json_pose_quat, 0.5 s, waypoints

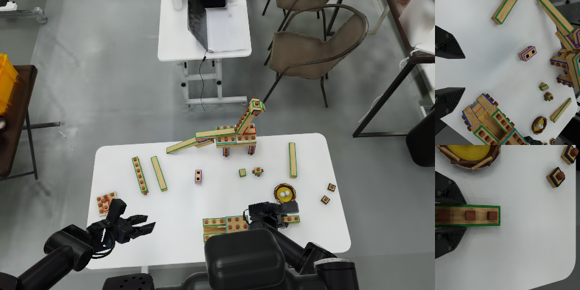R 324 -271 24, -1 -52 -86, -100 1 0, 31. L 307 301 234, 33 -57 -75, -64 -72 26, 42. Camera 7 38 1464, 45 -2 -89, -7 -100 -1
{"right": {"position": [0.324, -0.271, 0.024], "rotation": [0.192, 0.676, -0.686, 0.188], "gripper": 0.031}, "left": {"position": [0.307, 0.301, 0.234], "rotation": [0.231, 0.890, -0.292, 0.263], "gripper": 0.042}}

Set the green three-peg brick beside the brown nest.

{"right": {"rotation": [0.192, 0.677, -0.685, 0.189], "gripper": 0.000}, "left": {"position": [0.335, 0.277, 0.214], "rotation": [0.206, 0.905, -0.259, 0.269]}}
